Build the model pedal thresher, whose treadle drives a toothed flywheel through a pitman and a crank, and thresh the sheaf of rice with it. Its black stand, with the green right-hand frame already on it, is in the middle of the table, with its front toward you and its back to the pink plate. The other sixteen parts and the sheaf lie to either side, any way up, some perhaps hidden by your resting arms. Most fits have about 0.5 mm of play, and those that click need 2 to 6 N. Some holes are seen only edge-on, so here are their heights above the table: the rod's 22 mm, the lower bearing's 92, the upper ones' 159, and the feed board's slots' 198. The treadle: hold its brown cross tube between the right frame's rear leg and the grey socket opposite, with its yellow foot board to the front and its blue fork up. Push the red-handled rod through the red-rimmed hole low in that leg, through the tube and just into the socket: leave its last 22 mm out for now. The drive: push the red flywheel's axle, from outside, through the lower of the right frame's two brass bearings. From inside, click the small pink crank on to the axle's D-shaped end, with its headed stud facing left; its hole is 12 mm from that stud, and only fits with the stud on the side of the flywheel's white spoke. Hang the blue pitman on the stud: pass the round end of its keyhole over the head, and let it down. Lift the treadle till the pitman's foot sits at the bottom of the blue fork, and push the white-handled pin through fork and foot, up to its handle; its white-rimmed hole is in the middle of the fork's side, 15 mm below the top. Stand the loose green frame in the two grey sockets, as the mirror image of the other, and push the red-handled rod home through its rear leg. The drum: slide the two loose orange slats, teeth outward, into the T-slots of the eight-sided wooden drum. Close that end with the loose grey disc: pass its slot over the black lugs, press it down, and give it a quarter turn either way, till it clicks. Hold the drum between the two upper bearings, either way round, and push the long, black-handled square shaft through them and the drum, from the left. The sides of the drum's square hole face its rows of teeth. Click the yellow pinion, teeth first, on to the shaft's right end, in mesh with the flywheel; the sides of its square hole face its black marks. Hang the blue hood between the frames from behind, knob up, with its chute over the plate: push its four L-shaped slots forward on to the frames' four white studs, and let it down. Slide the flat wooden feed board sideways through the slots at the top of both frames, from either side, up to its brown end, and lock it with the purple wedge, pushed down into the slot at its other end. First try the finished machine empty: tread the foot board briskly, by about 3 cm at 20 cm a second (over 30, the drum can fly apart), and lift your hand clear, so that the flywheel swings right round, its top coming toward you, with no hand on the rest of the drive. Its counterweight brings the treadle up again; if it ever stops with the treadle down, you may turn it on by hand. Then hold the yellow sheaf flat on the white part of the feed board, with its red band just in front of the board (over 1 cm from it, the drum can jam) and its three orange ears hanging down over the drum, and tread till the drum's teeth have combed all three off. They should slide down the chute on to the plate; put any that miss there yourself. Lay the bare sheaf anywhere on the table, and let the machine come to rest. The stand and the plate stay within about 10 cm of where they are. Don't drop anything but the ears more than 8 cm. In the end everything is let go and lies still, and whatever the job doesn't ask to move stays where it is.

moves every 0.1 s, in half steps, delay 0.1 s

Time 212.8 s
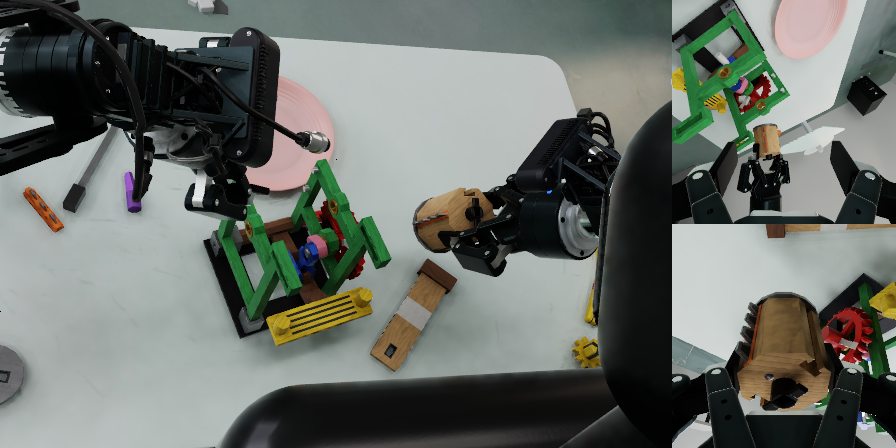C558 R581667350462583540443513419061e654579306 L526640348557573537500546411083e444575285

R444456515518478502490 L528484504511506506500
R446460509514480502490 L522490503509506505500
R445460507516478500490 L512496502504504503500
R440458508518476500490 L504498503
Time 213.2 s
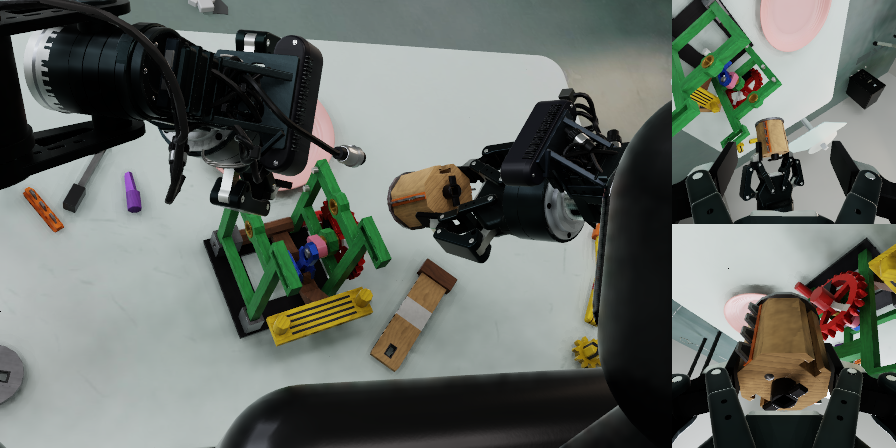C558 R571659352456579543455522414061e651577309 L531638348556573539495550414083e446573287

R447462505514478502490
R447464503516478500490
R441460504518478500490 Le506488499
R445464501516480502490e482500516 Le506488499
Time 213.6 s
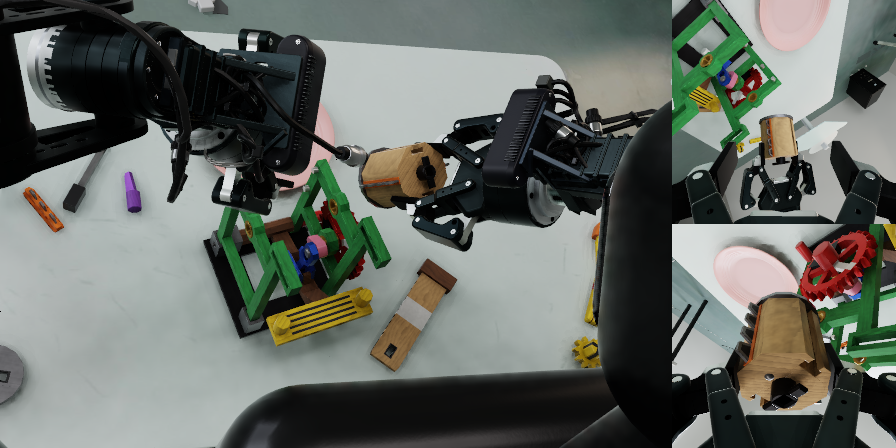C558 R560652352448574544469532410061e646576312 L531638348556573539495550414083e447573287

R446466499516480500490e482502516
R444468496516478500490
R446470495514478502490
R454474496512482502490
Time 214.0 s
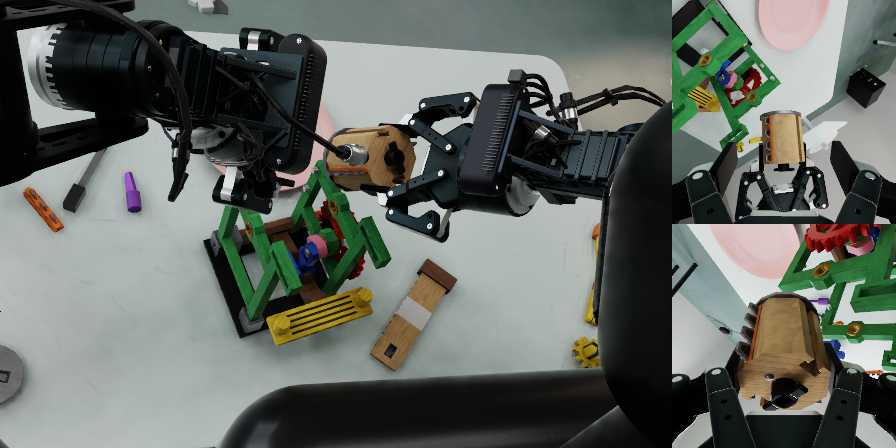C558 R549646351441569543482541410061e642575315 L531638349556573539495551414083e447572287

R460478495512486502490
R464480495512488502490
R470484496508490501490
R476486497506492501490
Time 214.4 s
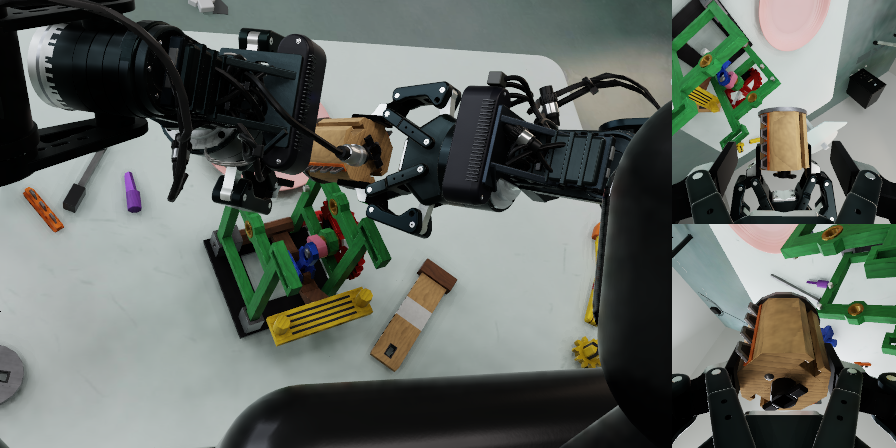C558 R543644350438566542490546412061e639575317 L531638349556573539495550414083e447572287

R482486500506494501490
R484488498506494503490
R482488498506494503490
R484490498504496501490
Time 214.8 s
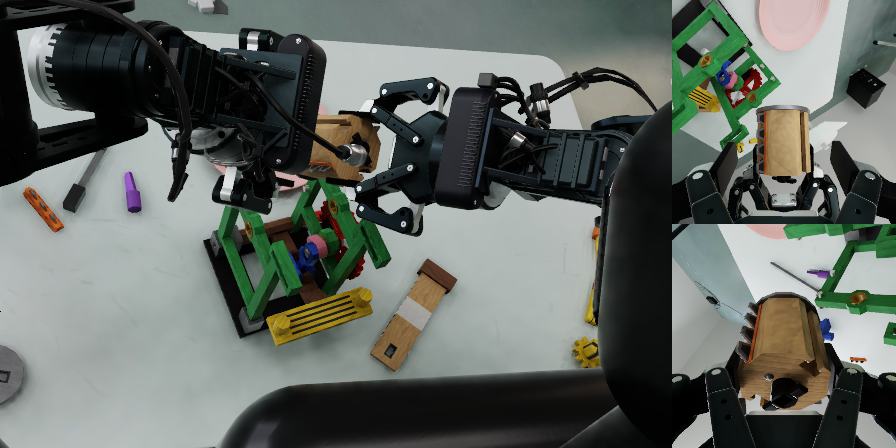C558 R540642349436564541493549413061e637574318 L531638349556573539495550414083e447572287

R484490498504494501490
R488490500504496501490
R494494501
R496494503 Le504490499
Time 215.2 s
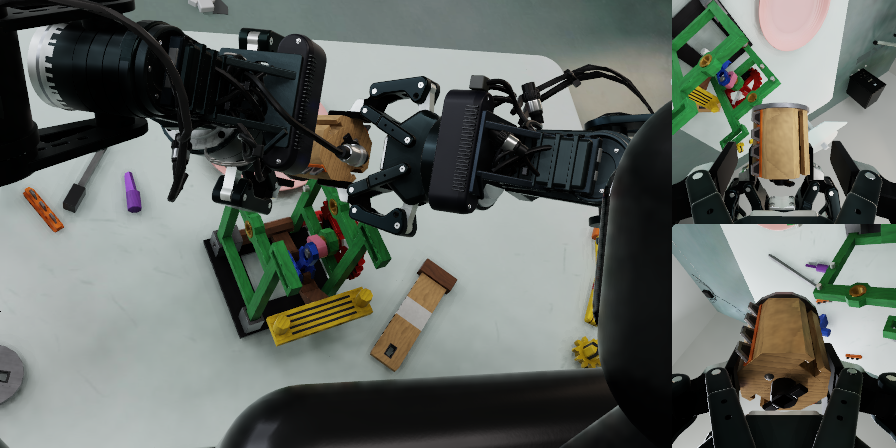C558 R537641348435564540496550414061e636574318 L531638349556573539495550414083e447571287

R497494504 Le504490499
R497494504
R498494502
R500496502
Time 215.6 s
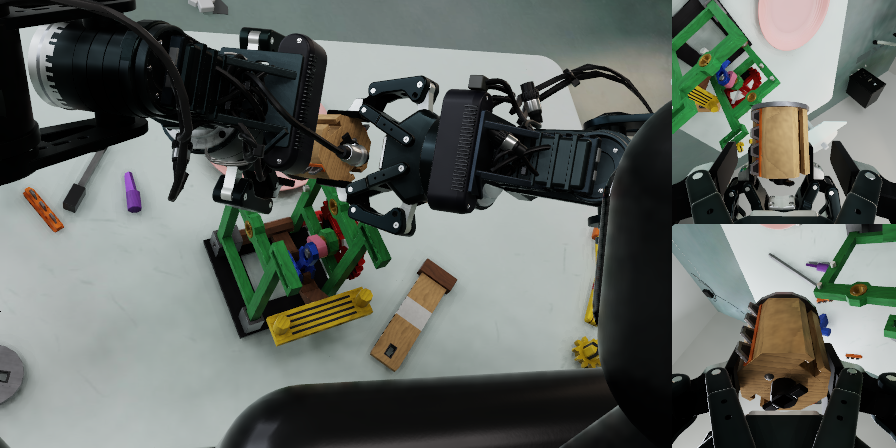C558 R537641349434564540496550414061e635574318 L531638349556573539495551414083e448571287

hold
hold
hold
hold
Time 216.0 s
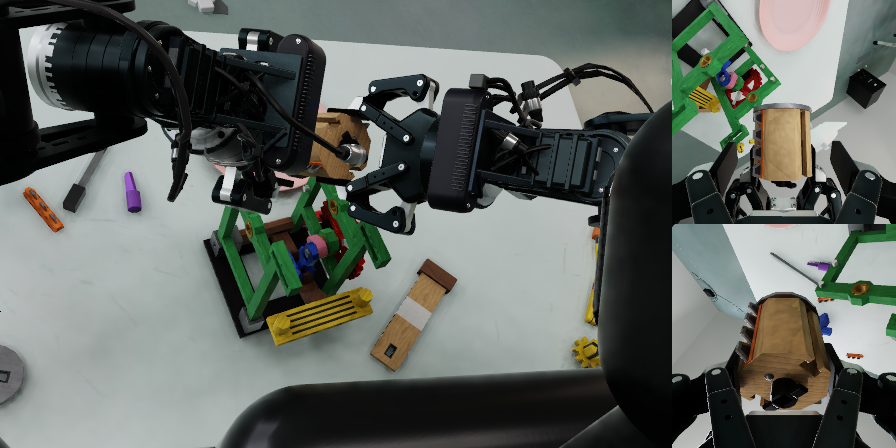C558 R537641349434564541496551414061e636574318 L531638349556573539495550414083e448571287

L509512505
L519522511
L514522504
L512518504
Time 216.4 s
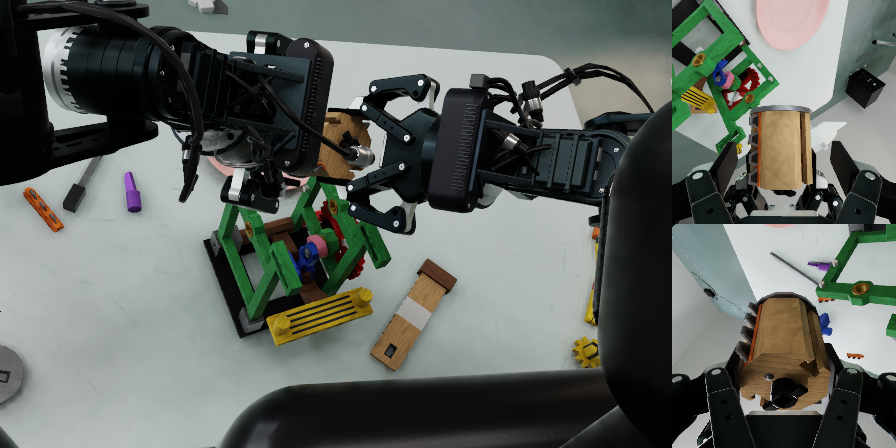C558 R537641349434564541496551414061e636574318 L533640350556573539495551414083e450572289

L511518508
L511518506498498502500
L508516503
L506510503
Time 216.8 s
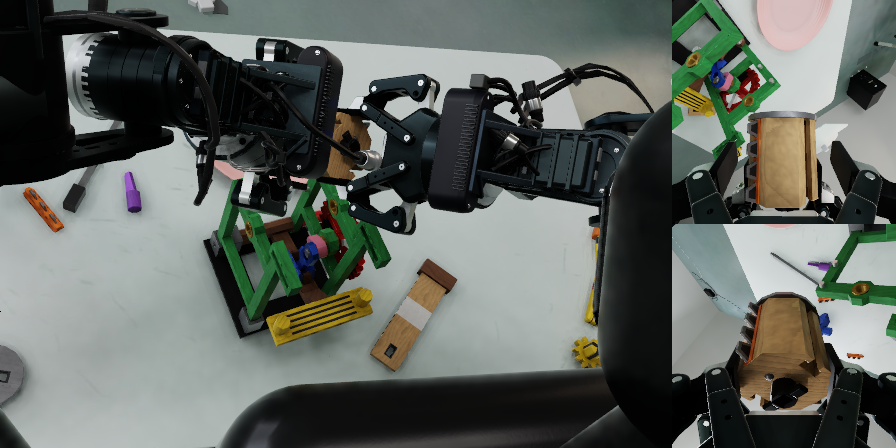C558 R537641349434564541496551414061e636574318 L535643351556573540495550414083e452573292

L505510505
L507512505
L508514503
L504510503
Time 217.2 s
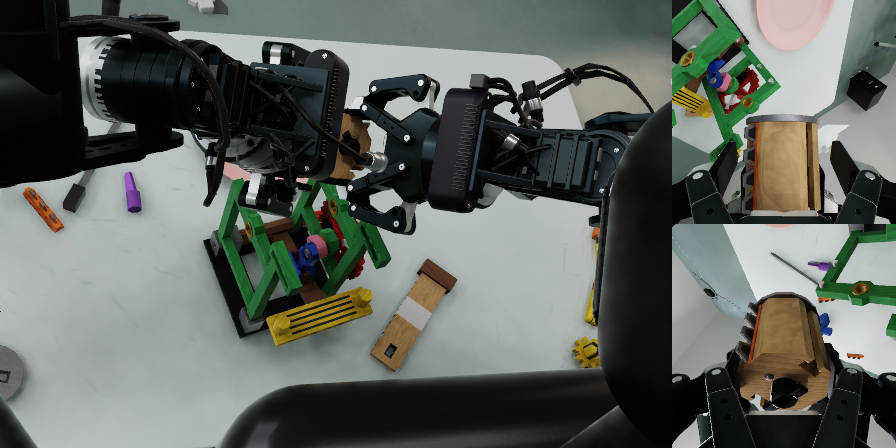C558 R537641349434564541496551414061e636574318 L537645352556573540496550414083e453574294

L500506500500500500462
L500502500500500500462
L500502498500500500473
L500502498500500500485
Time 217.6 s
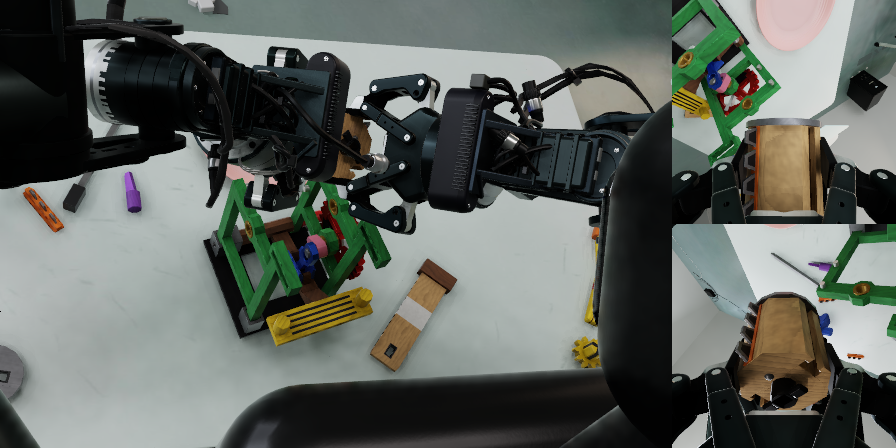C558 R537641349434563541496551414061e636574318 L537646353555573540496550414061e453574294

L500502498500500500485
L500502498500500500485
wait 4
R498498500500500500514
R498498502500500500512
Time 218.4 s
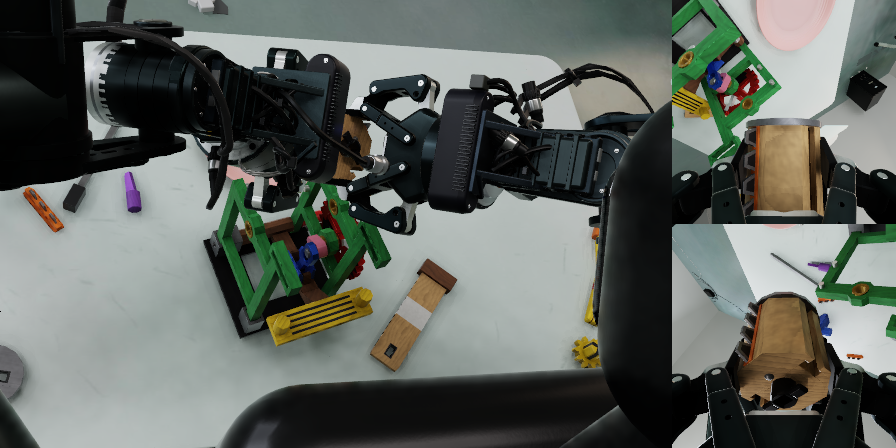C558 R537641349434564541496550414063e636574318 L537646352555573540496550414061e453574294

R500500502502500500509
hold
R502504498
hold
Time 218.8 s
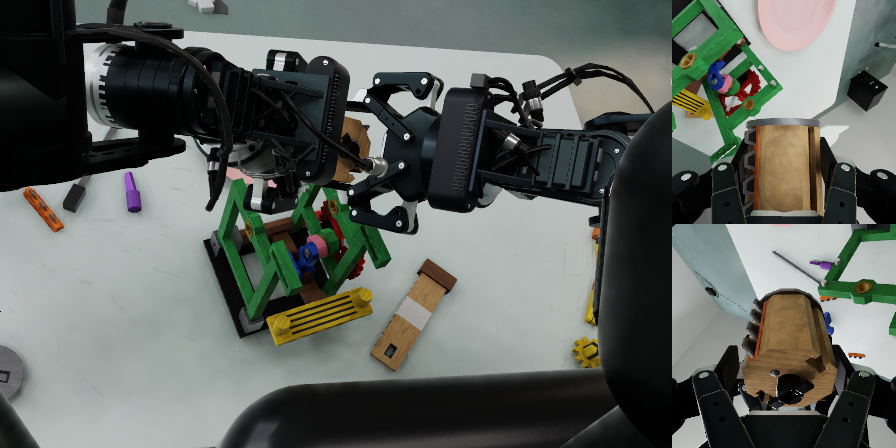C558 R537640349434563541495551414072e636573318 L537646352555573540496550414061e453574294

R511492493
R522482487
R531468482
R535462481
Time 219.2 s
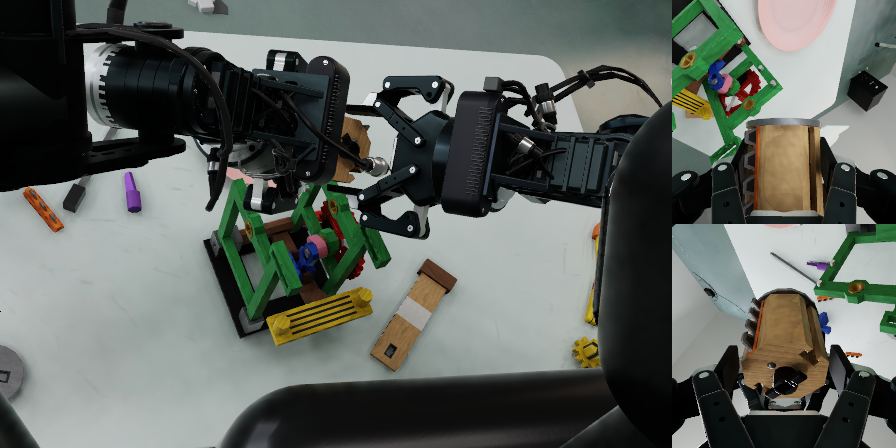C558 R541638346434564541496551414072e639572315 L537646352555573540496550414061e453574294

R532464484
R528470486
R515482494
R506492499
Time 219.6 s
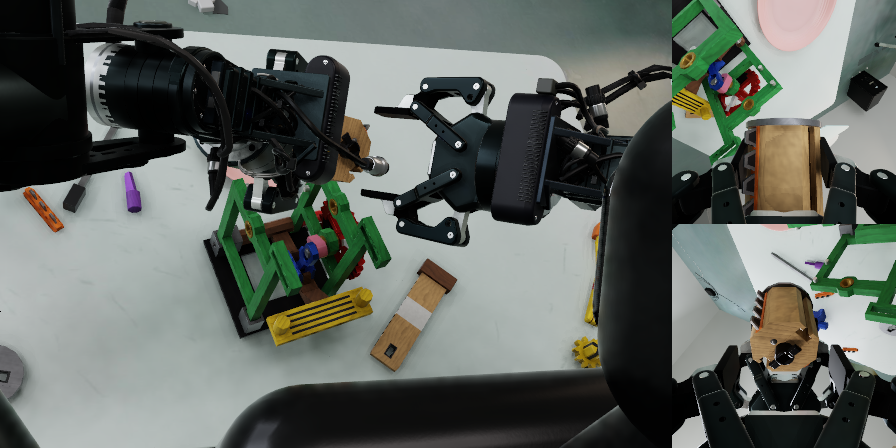C558 R546632343434563541496551414072e645570310 L537646352555573540496550414061e453574294

R502498500
hold
hold
L484504500499498492490
L470508498496496485490
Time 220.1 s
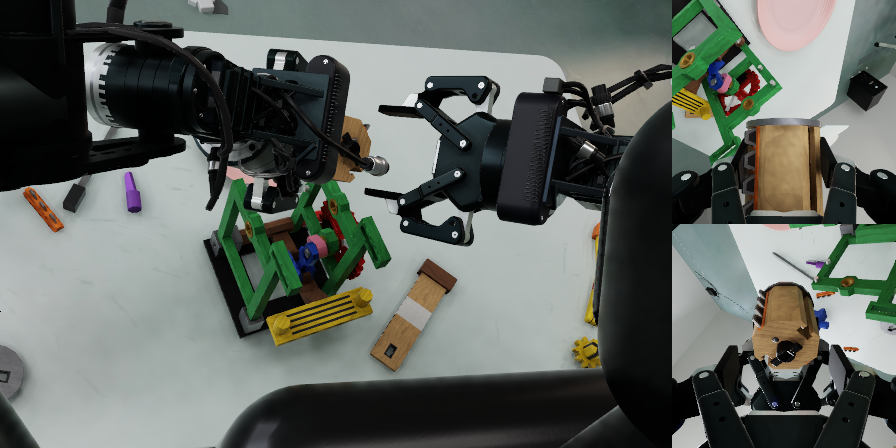C558 R546632343434563541496551414072e646570309 L537645352558571540497551414061e451575293

L445524492493490481490
L435532485493486477490
L451528489494488485490
L456532484492490487490
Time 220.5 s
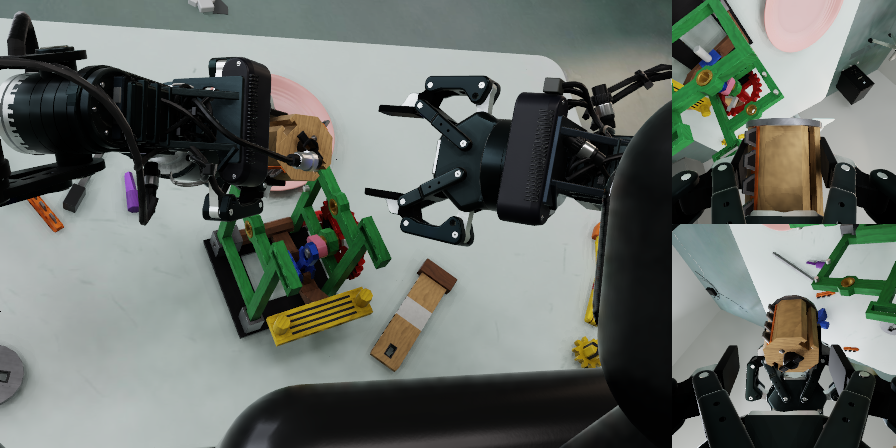C558 R546632343434563541496551414072e646570309 L526650351564565542510547412061e443580286

L450534479493488481490
L442542478490484483490
L449546473490482485490
L452552469490482485490
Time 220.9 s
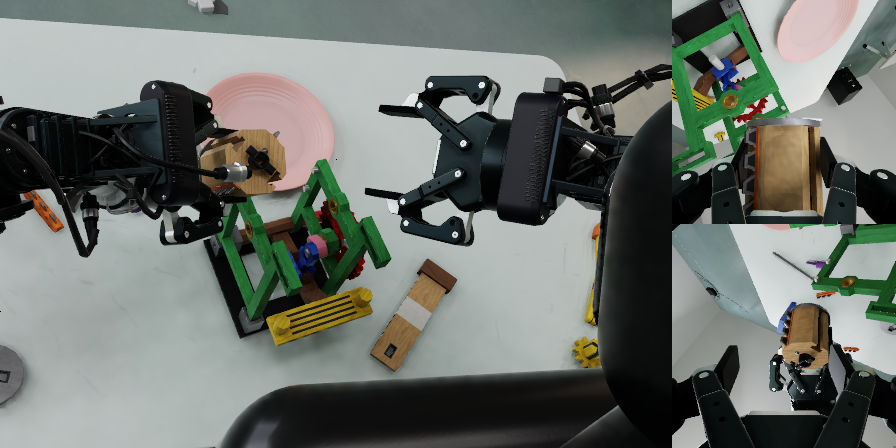C558 R546632343434563541496551414072e646570309 L517656348568558545524541412061e438584279

L456552468488484486490
L460554470488482486490
L462558471488480486490
L464560469487482488490
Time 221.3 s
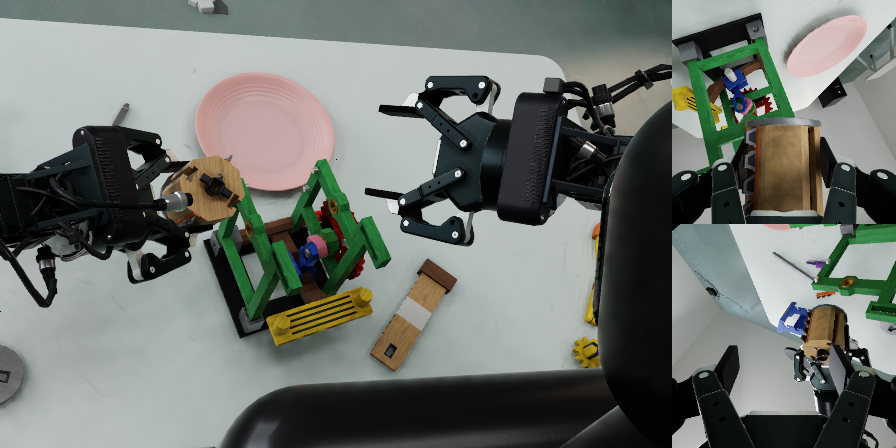C558 R546632343434563541496551414072e646570309 L509666342568554550538531413061e435589275

L470560468487480488490
L474564466487478488490
L479562465487482490490
L485562464487482490490
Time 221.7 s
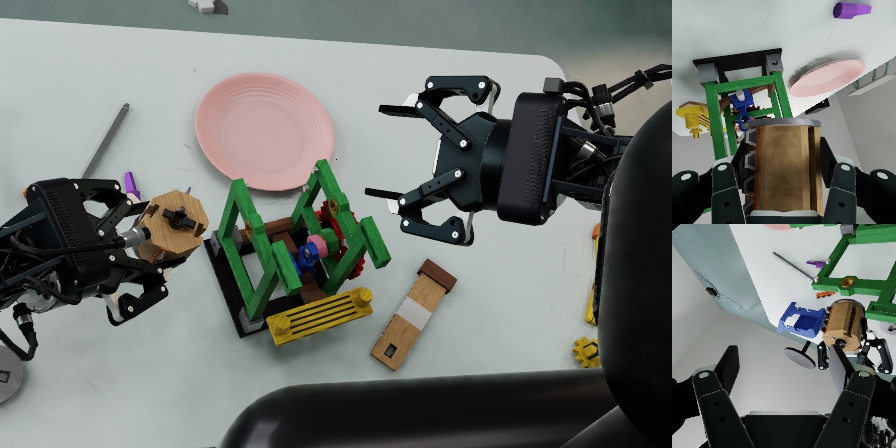C558 R546632343434563541496551414072e646570309 L504677337565553555552522418061e434595273

L487564464487480488490
L491562462487482488490
L495562461487480488490
L499562462489480488490
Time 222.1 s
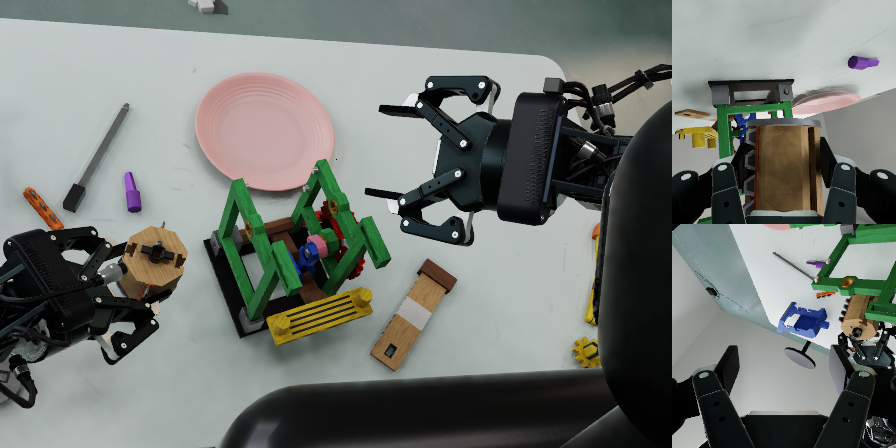C558 R546632343434563541496551414072e646570309 L501688331561551561565512425061e434603272

L503556462489484488490e503554480
L504546468491486491490e503548476
L504540472493486493490
L505534476495490493490
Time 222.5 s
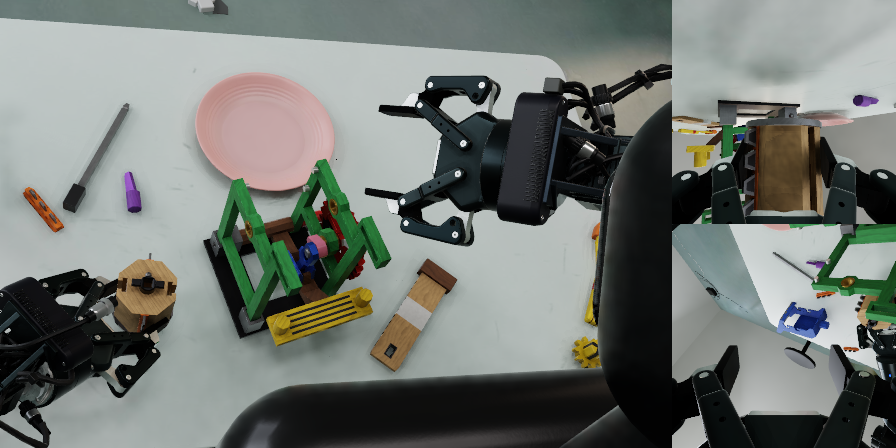C558 R546632343434563541496551414072e646570309 L501698326556551565574504433061e435611270

L506526483497494494490
L504522488
L503520492e502522482
L503518494e501520478
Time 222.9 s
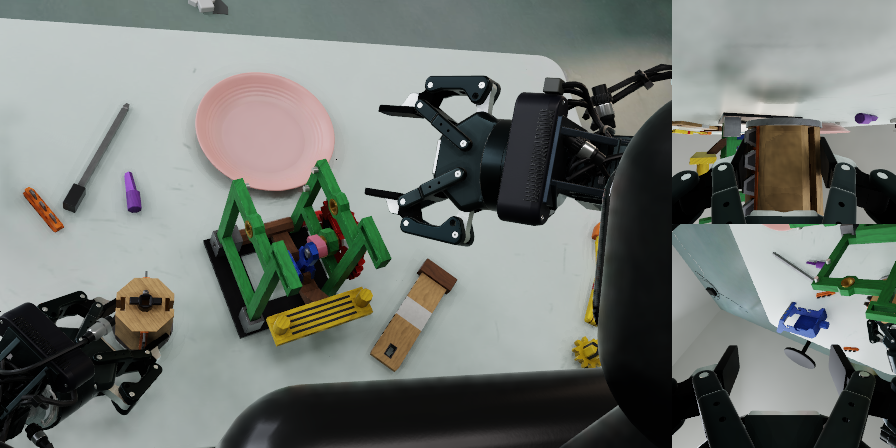C558 R546632343434563541496551414072e646570309 L502702324556550566576501435061e436616268

L501518492
L503518492
L505516495498498498490
L504510497
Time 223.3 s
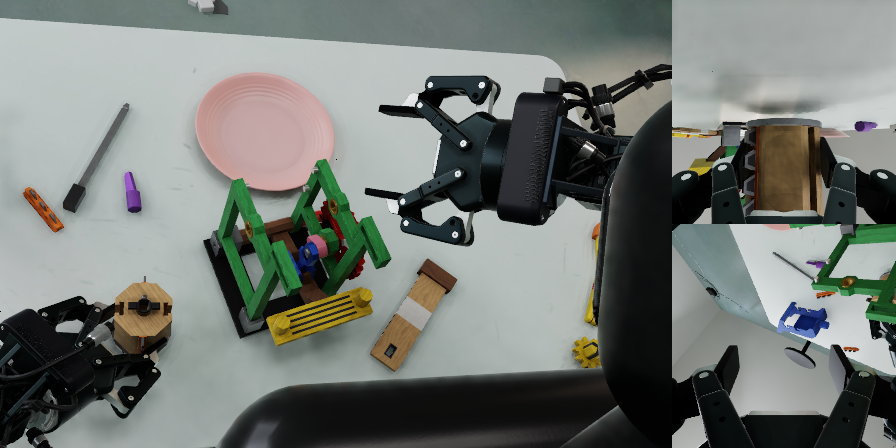C558 R546632343434563541496551414072e646570309 L501705324556550567576501436061e437619266

L503504496
hold
L503500496
L503500496
L503500496
L503500496
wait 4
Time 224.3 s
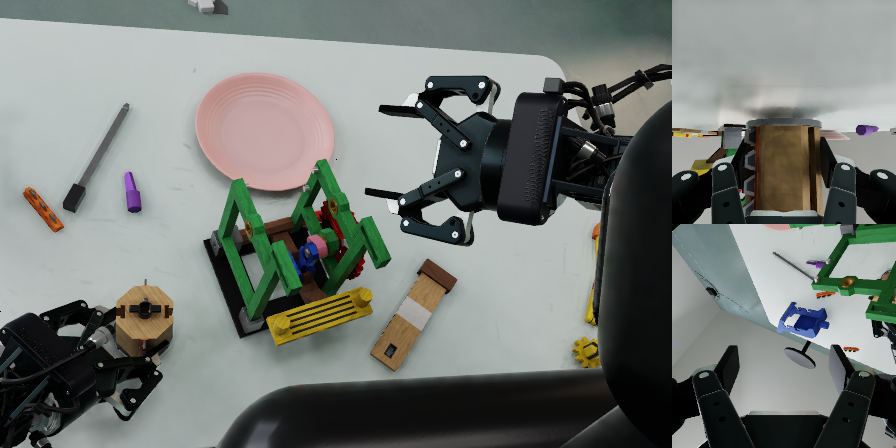C558 R546632343434563541496551414072e646570309 L502705323556550566577500436061e437620266

L498506500
L498512498
L498514498
L500512498
L500506500
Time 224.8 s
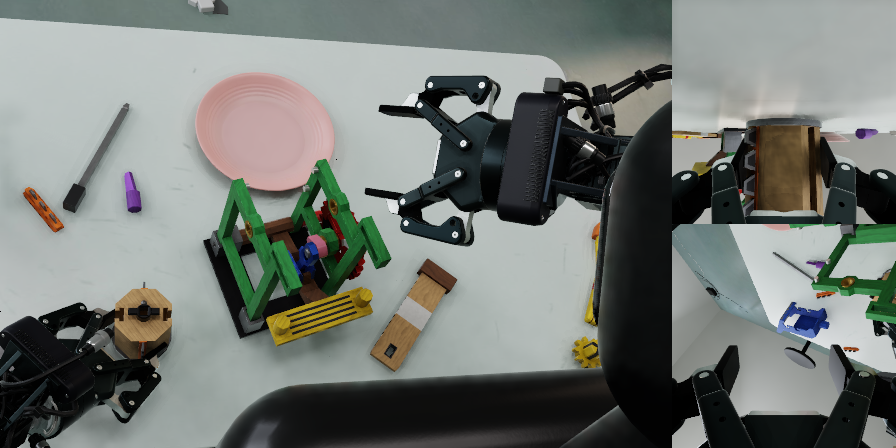C558 R546632343434563541496551414072e646570309 L501707323556550567577500436061e437621266

L500504500e498504488
L500504500e498502488
L496504499
L496504497
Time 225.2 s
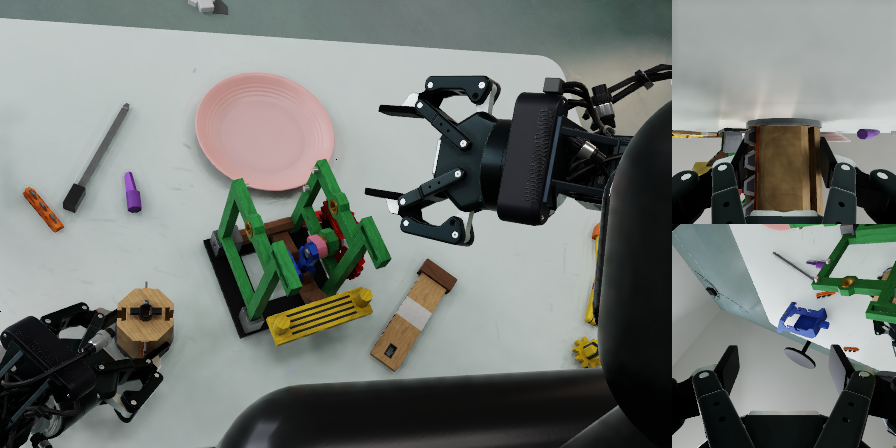C558 R546632343434563541496551414072e646570309 L502707324556549567577500436061e438622265

L496504497
L496504499
L496504499
L496504499
L496504499
L498504500
L498504500
L496504499
L498502500
L500500500
L500500500498500502518
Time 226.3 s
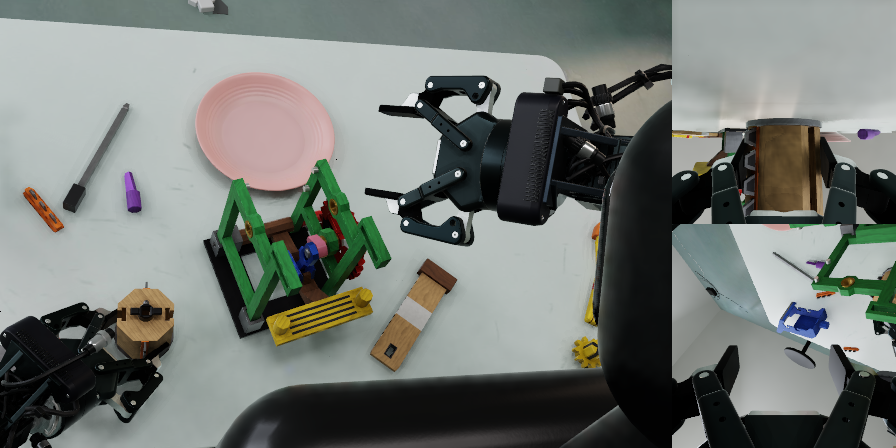C558 R546632343434563541496551414072e646570309 L502707324556549567577500436061e438622265

L500500500498500502518
L504496501500500500514
L508492503
L506494501
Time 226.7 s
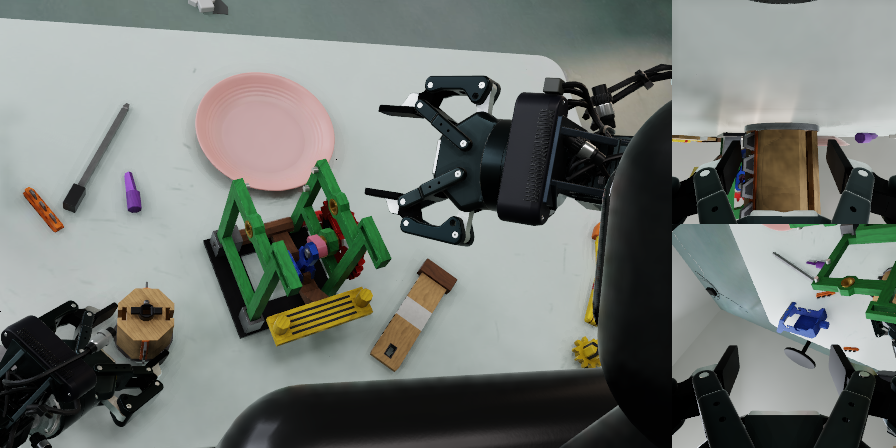C558 R546632343434563541496551414072e646570309 L501708323555551566577500436078e437622265

L504496501
L504498501
L493490489
L485482480
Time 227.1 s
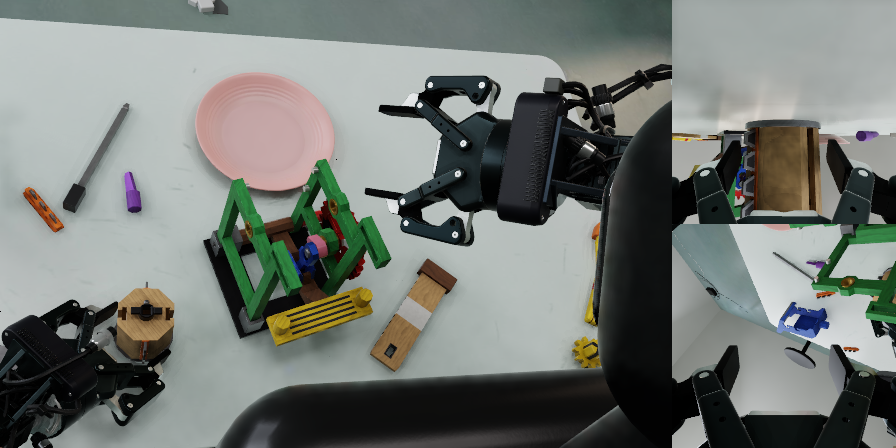C558 R546632343434563541496551414072e646570309 L502707323556550566577500436078e437620264

L472478470
L467476463e479470459
L468478465e482472457
L472482470
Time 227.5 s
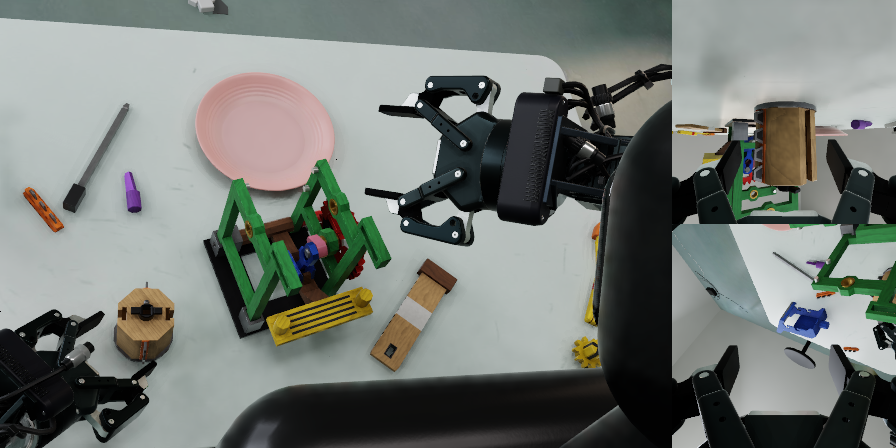C558 R546632343434563541496551414072e646570309 L496702317556550566577500436078e434616260

L484490484
L493498495
hold
hold
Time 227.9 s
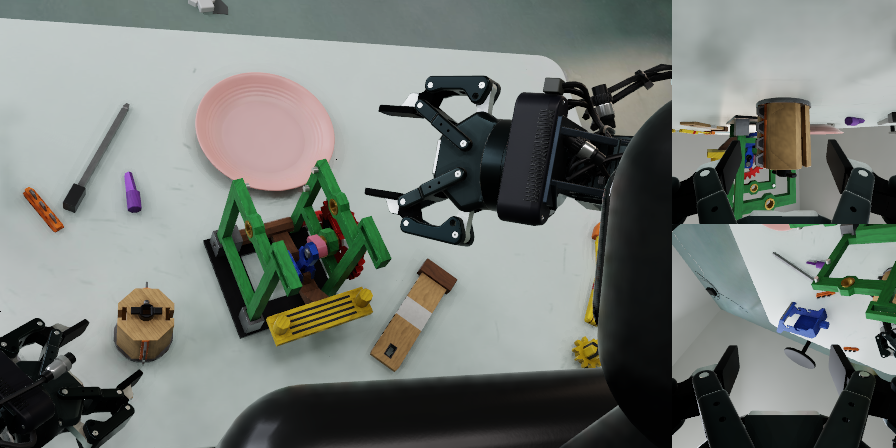C558 R546632343434563541496551414072e646570309 L495700315555551566577500436078e432613256

L476494497500492498460
L454486496500484498460
L436482499500476500461
L430478507500470498480
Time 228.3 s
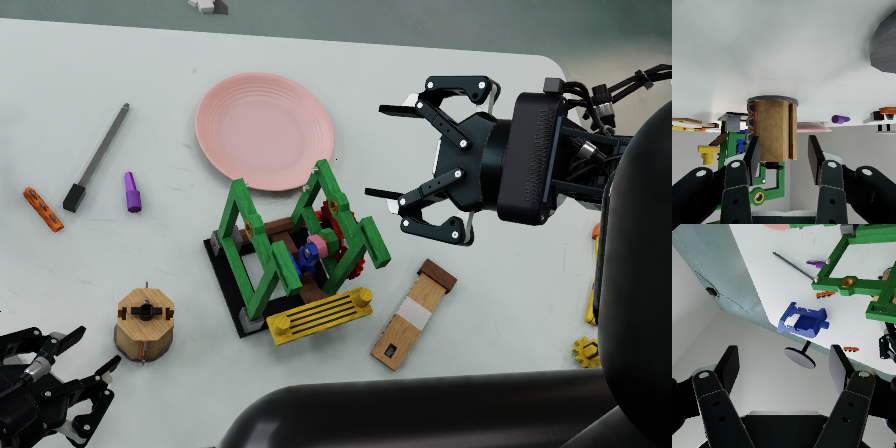C558 R546632343434563541496551414072e646570309 L487698315549550572583499444035e431611254

L451484505500478498491
L461494523502476498500e500506474
L458500545504468497500e505524475
L455510548503462496500
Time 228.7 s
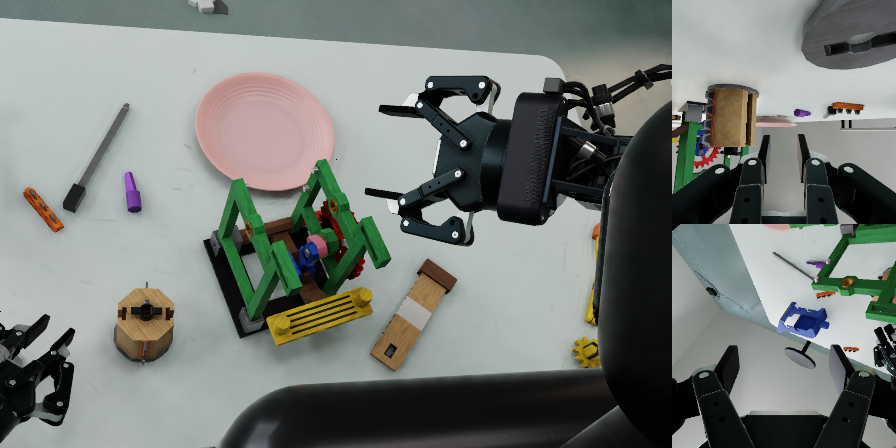C558 R546632343434563541496551414072e646570309 L477695320535547581592498461027e431611251

L455516548503462496500
L453514546503464496500
L446512541502464498500
L439512532500462498500e513534476
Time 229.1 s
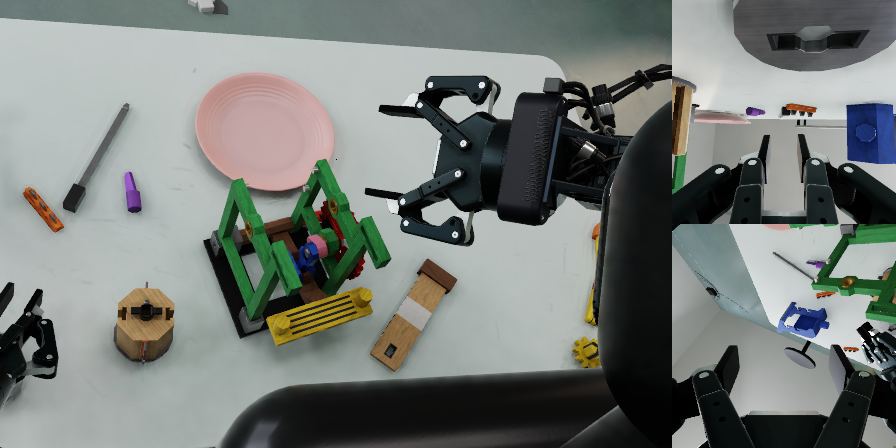C558 R546632343434563541496551414072e646570309 L466698329512546588599497488027e433617249

L434512527500462498500e514536470
L457512508500476498500
L457510502498478500500
L437510504498470500500
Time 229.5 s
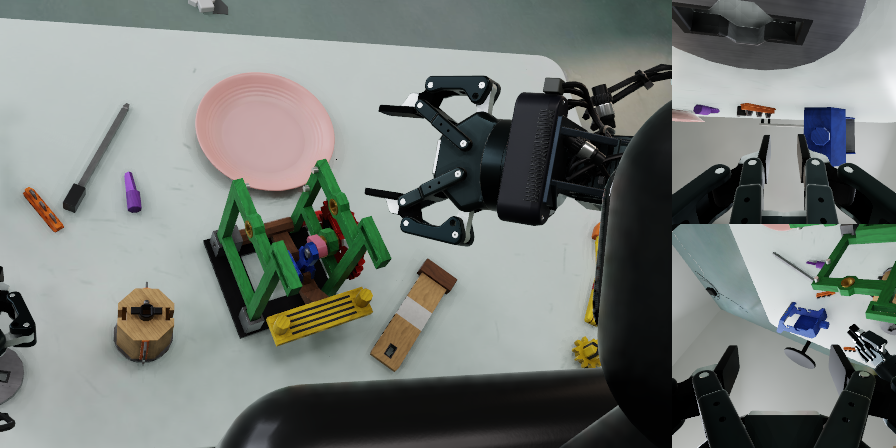C558 R546632343434563541496551414072e646570309 L456700333494546589600496509027e435622246

L453506504498478500500e511518475
L452506498498478500500e512520467
L437510489498470498500
L445510489498476500500
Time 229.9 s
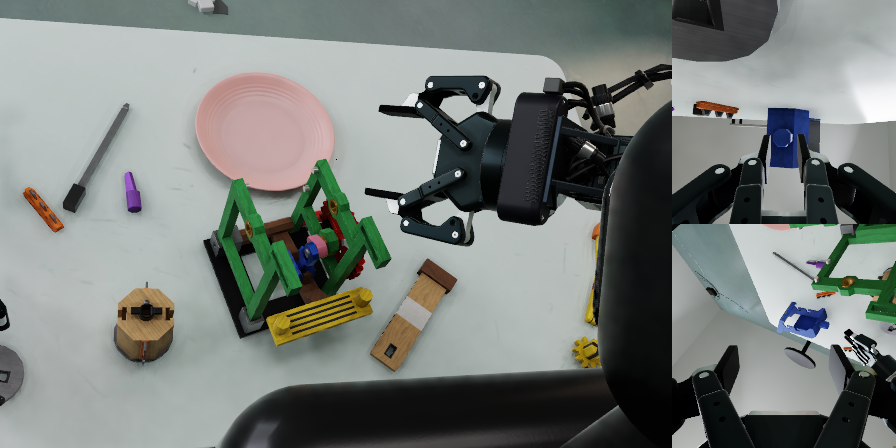C558 R546632343434563541496551414072e646570309 L444701332478547586596495527027e437624242

L447506487498478502500
L434504481496472501500e511512475
L442504484498476500500e514516470
L443504474498476500500
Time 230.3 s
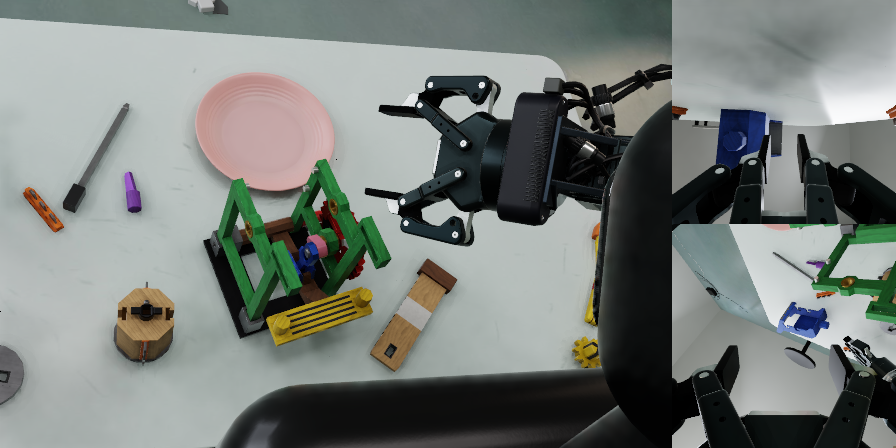C558 R546632343434563541496551414072e646570309 L432701330464548580590496543027e438625240

L436506467496472499500
L437502471496474501500
L447500475498480502500e511508477
L455498476498482502500e514510474
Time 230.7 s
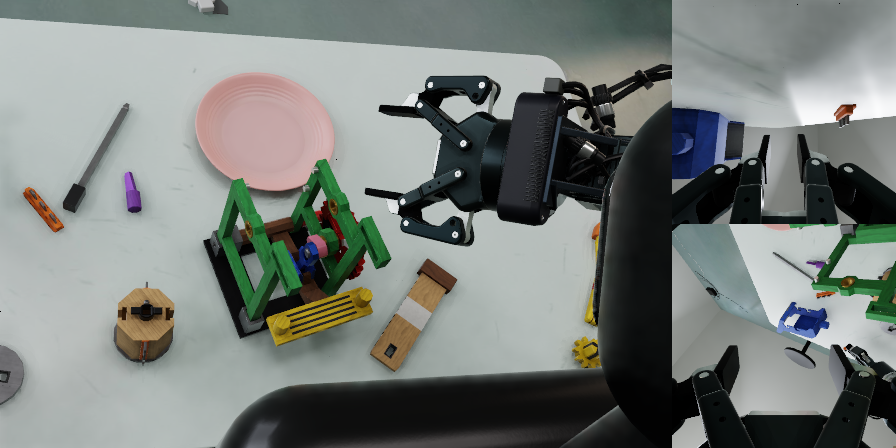C558 R546632343434563541496551414072e646570309 L421701325451549572582498557027e439626237

L461502473498484500500
L471502478498488500500
L478500485498490502500
L479500489500492502500e512510485
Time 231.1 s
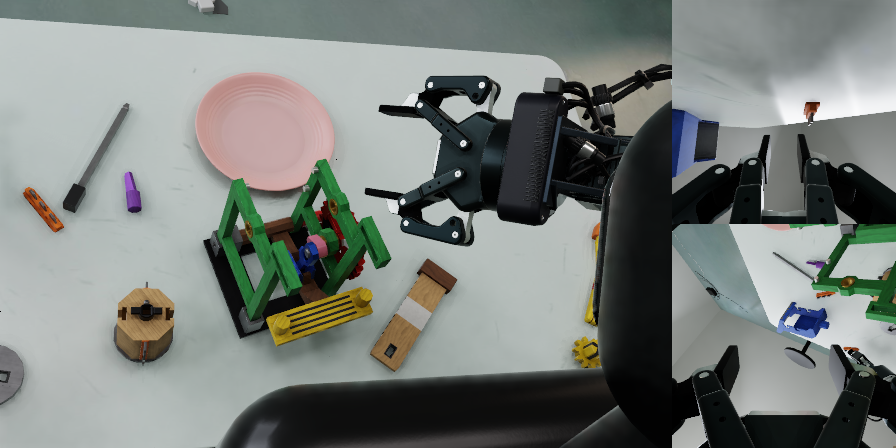C558 R546632343434563541496551414072e646570309 L414702320444550567576499565027e440627234

L483500490500494500500e515512482
L486504486498492500500
L487502488498494500500
L487500490500494500500
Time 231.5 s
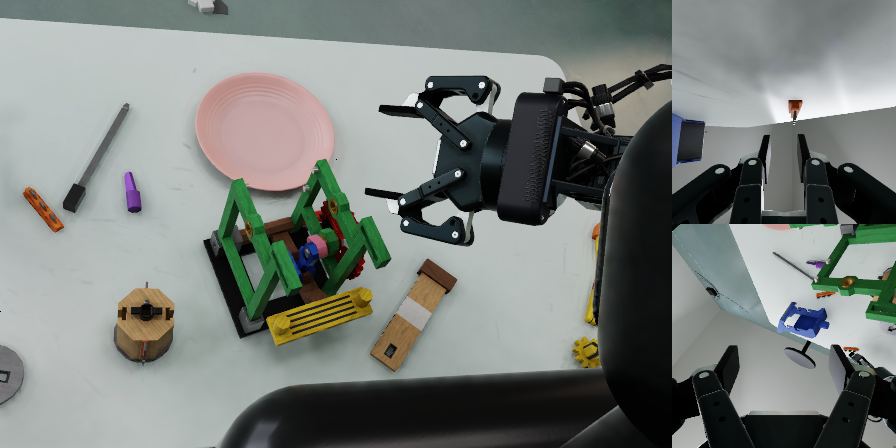C558 R546632343434563541496551414072e646570309 L412701319442550564573499568027e442628232

L485498490
L489500492e514512486
L493500495e514512486
L499504494
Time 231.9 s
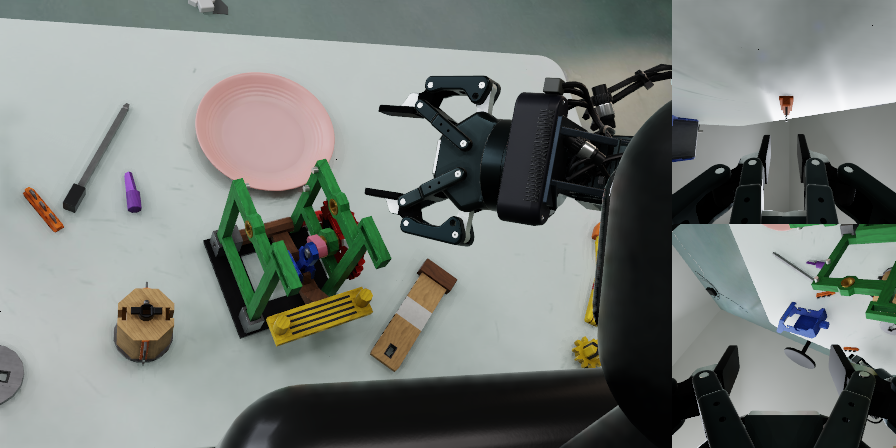C558 R546632343434563541496551414072e646570309 L410701318440549563573499569027e443629230

L500504498
hold
hold
hold
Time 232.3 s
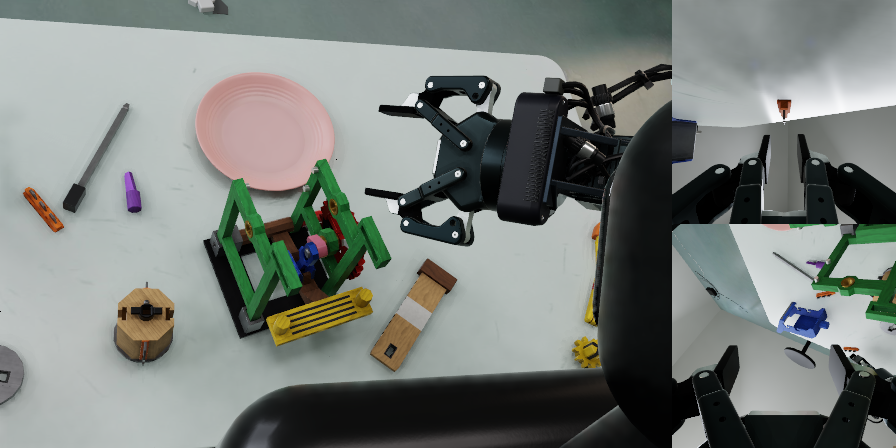C558 R546632343434563541496551414072e646570309 L410701317440550563572499569027e443630230

hold
L491508509
L481514518
L486512514
L490510513
L490512513e513520506
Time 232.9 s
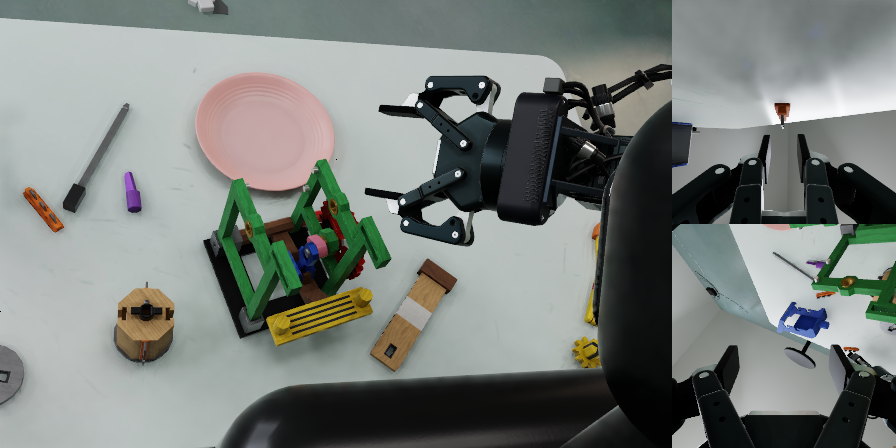C558 R546632343434563541496551414072e646570309 L407704320440550563572499569027e444632232

L490510513e516520504
L491508509
L493506507
L493506507
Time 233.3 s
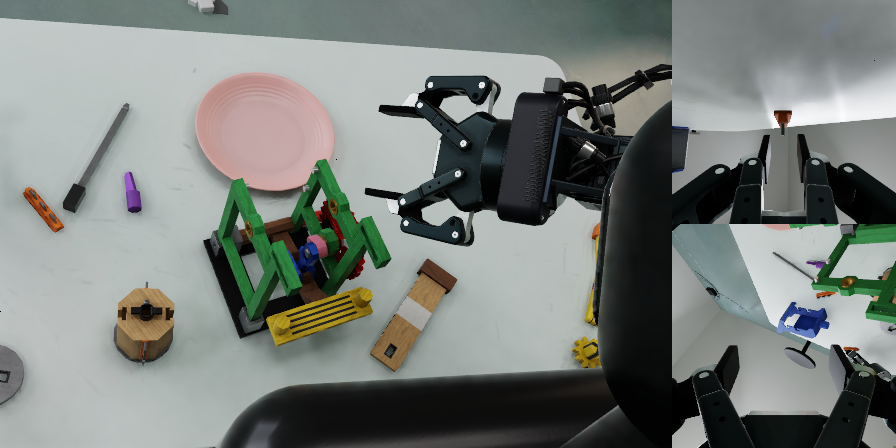C558 R546632343434563541496551414072e646570309 L405705322440550563572499569027e446635233

L493508509
L493508509
L497504506e512514502
L500504502498500500473e510512497
